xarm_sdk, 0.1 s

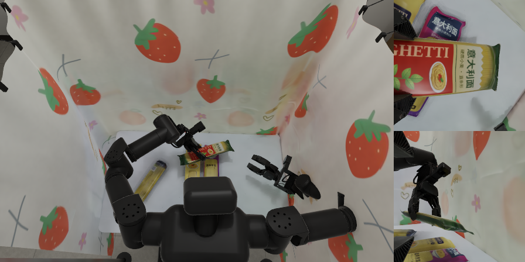R 385 -221 193, 50 87 1, 1 1 -100, 108. L 435 3 117, -12 -59 -80, -86 -35 38, 74. Camera -83 27 1333, 48 1 -88, 4 -100 1
right.set_servo_cartesian([385.4, -221.1, 193.3, -89.5, -0.1, -30.0])
right.set_gripper_position(850)
left.set_servo_cartesian([434.8, 2.6, 117.0, 154.8, -27.6, -55.8])
left.set_gripper_position(584)

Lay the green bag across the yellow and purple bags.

right.set_servo_cartesian([384.5, -222.8, 190.3, -90.1, -0.1, -30.1])
right.set_gripper_position(847)
left.set_servo_cartesian([440.2, 9.0, 107.3, 162.8, -28.5, -66.6])
left.set_gripper_position(447)
